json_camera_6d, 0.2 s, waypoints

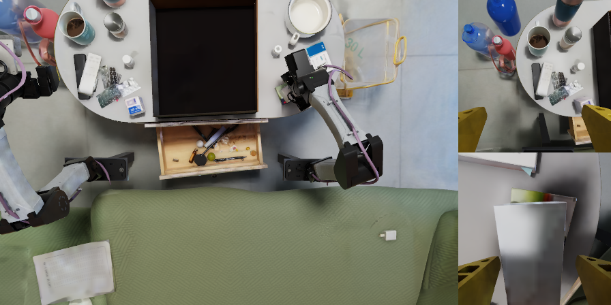R 230 -213 1058, 8 -15 99, 53 84 8, 78. L -480 -195 748, -6 -55 83, 100 -1 7, 94. Camera 1101, 7 8 -99
{"right": {"position": [0.230, -0.213, 1.058], "rotation": [0.844, -0.517, -0.146, 0.531, 0.844, 0.082], "gripper": 0.078}, "left": {"position": [-0.480, -0.195, 0.748], "rotation": [0.033, -0.832, -0.554, 0.998, -0.006, 0.068], "gripper": 0.094}}

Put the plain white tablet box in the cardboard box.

{"right": {"position": [0.231, -0.219, 1.059], "rotation": [0.844, -0.513, -0.154, 0.530, 0.843, 0.097], "gripper": 0.070}, "left": {"position": [-0.480, -0.195, 0.748], "rotation": [0.033, -0.832, -0.554, 0.998, -0.005, 0.068], "gripper": 0.094}}
